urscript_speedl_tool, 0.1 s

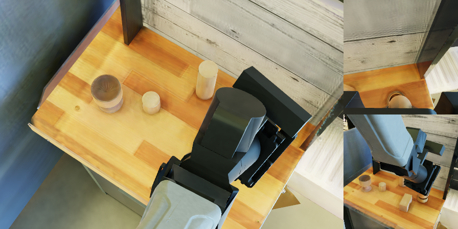R 113 715 199, 53 67 53, 72 -1 -70, 36. Camera 775, 0 95 33, 100 0 0

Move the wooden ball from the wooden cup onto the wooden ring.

speedl(in_tool([-0.015, 0.002, 0.019, 0.00, 0.00, 0.00]), a=5)
rq_move(168)
